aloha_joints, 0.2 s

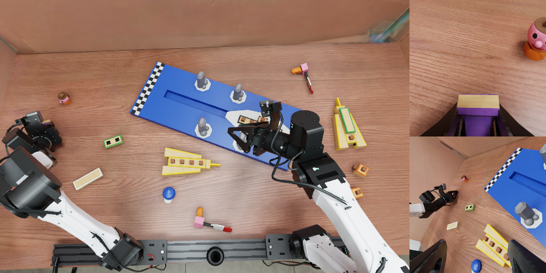R joints 14 64 43 -7 -41 28, 297 -63 256, 50 79 -37, 43 -59 -68, 57. L joints 46 133 68 29 24 16, 434 589 18, 82 25 -52, 29 -96 0, 31. Camera 32 32 909, 36 -1 -93, -4 -100 0
[0.803, 2.315, 1.194, 0.512, 0.417, 0.282, 0.33, 0.241, 1.122, 0.746, -0.131, -0.715, 0.486, 0.61]

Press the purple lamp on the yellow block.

[0.802, 2.262, 1.199, 0.456, 0.420, 0.277, 0.19, 0.241, 1.122, 0.746, -0.131, -0.715, 0.486, 0.61]
